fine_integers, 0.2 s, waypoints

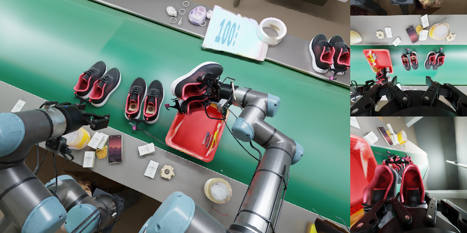R 679 -11 273, 18 87 -47, 29 41 87, 74. L 373 265 426, 50 -1 -87, 1 100 -1, 88. Camera 280 -55 1025, 28 12 -95, 38 -92 0
67932,-1050,27298,5420,26310,16222,7360,37261,26539,42595,127,26188,-163,8757

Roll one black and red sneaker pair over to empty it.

63628,-10470,27280,7023,30548,10530,3486,37535,26630,42203,127,26187,-162,8760
